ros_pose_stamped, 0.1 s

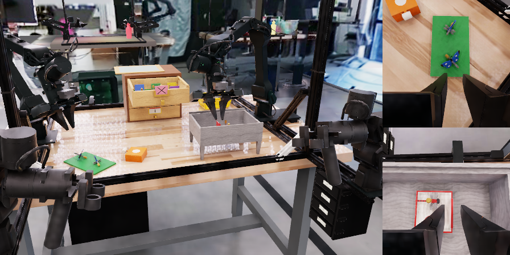R -242 -158 128, -47 2 -88, 5 100 0, 16. L -157 327 113, -35 -30 -89, -65 76 0, 18. Camera -1255 228 503, 90 -26 -36, -27 -96 0
right_pose: {position: {x: -0.2419, y: -0.1580, z: 0.1282}, orientation: {x: -0.022, y: -0.970, z: -0.004, w: 0.241}}
right_gripper: {position: 0.0161}
left_pose: {position: {x: -0.1568, y: 0.3273, z: 0.1132}, orientation: {x: 0.336, y: -0.912, z: 0.081, w: 0.222}}
left_gripper: {position: 0.0182}

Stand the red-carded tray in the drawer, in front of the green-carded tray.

right_pose: {position: {x: -0.2416, y: -0.1588, z: 0.1191}, orientation: {x: -0.024, y: -0.970, z: -0.002, w: 0.241}}
right_gripper: {position: 0.0164}
left_pose: {position: {x: -0.1568, y: 0.3273, z: 0.1130}, orientation: {x: 0.336, y: -0.912, z: 0.082, w: 0.222}}
left_gripper: {position: 0.0175}
